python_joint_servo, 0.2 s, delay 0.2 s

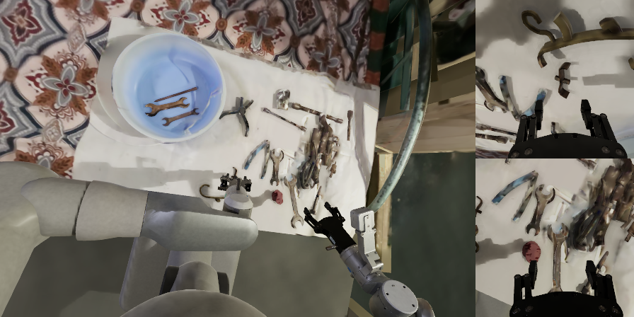R joints -49 28 22 -125 7 39 34, 261 -315 151, 54 26 -80, 43 -90 0, 64. L joints -42 10 96 -90 62 6 -71, 293 -67 65, 28 -13 -95, -8 98 -16, 49. Camera 309 72 713, 7 -19 -98, 24 -95 21
right.servo_j([-0.861, 0.484, 0.380, -2.177, 0.124, 0.677, 0.590])
right.gripper.move(0.064)
left.servo_j([-0.739, 0.182, 1.678, -1.566, 1.077, 0.100, -1.241])
left.gripper.move(0.049)

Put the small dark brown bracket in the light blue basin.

right.gripper.move(0.065)
left.servo_j([-0.758, 0.074, 1.670, -1.398, 0.984, -0.021, -1.280])
left.gripper.move(0.035)
